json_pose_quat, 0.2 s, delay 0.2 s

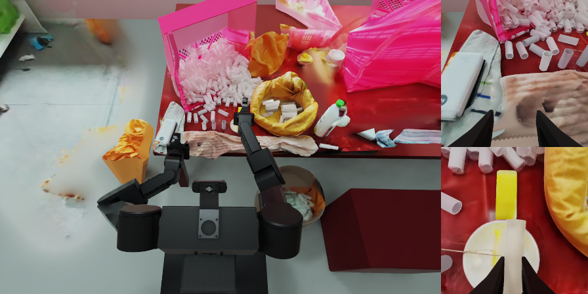R 641 -142 76, 55 -4 -84, -6 -100 1, 16. L 465 160 129, 88 -8 -47, -9 -100 0, 40. Camera -144 -30 1198, 48 0 -88, 2 -100 0
{"right": {"position": [0.641, -0.142, 0.076], "rotation": [0.013, 0.957, -0.027, 0.287], "gripper": 0.016}, "left": {"position": [0.465, 0.160, 0.129], "rotation": [0.023, 0.856, -0.037, 0.514], "gripper": 0.040}}

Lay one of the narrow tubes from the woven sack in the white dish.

{"right": {"position": [0.636, -0.137, 0.062], "rotation": [0.009, 0.960, -0.024, 0.277], "gripper": 0.012}}
